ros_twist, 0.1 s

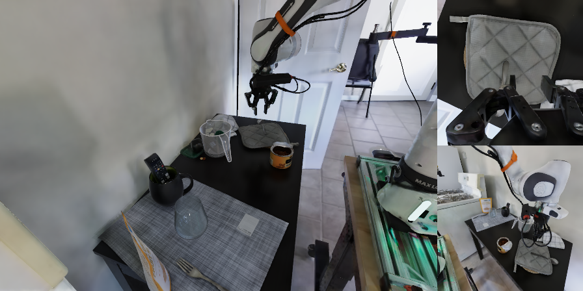R 485 -275 141, -3 0 -100, 84 55 -3, 37. Camera 315 571 530, 34 -76 -55, -92 -38 -4

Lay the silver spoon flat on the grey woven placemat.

twist: {linear: {x: -0.010, y: -0.132, z: -0.055}, angular: {x: 0.00, y: -0.01, z: -0.24}}
gripper: {position: 0.038}
